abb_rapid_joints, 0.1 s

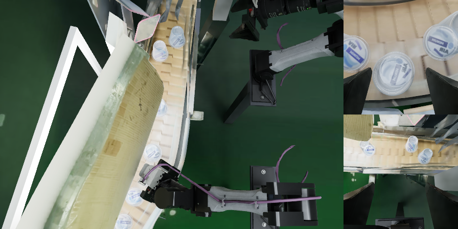R joints 1 51 94 -76 3 2, 179 -230 371, 84 -4 -54, -5 -100 0, 75. L joints 2 91 40 9 22 18, 382 184 48, 71 -36 -61, -44 -90 1, 80. Camera 320 206 1098, 1 -23 -97, -100 -5 0
T_ROB_R: MoveAbsJ [1.0,51.0,94.1,-75.5,3.2,1.9], vmax, fine, tool0;
T_ROB_R: g_MoveTo 75.4;
T_ROB_L: MoveAbsJ [1.8,90.7,40.3,8.9,22.2,17.6], vmax, fine, tool0;
T_ROB_L: g_MoveTo 79.5;

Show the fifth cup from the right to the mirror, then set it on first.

T_ROB_R: g_MoveTo 76.1;
T_ROB_L: MoveAbsJ [2.0,90.8,40.5,9.9,20.8,16.3], vmax, fine, tool0;
T_ROB_L: g_MoveTo 79.4;
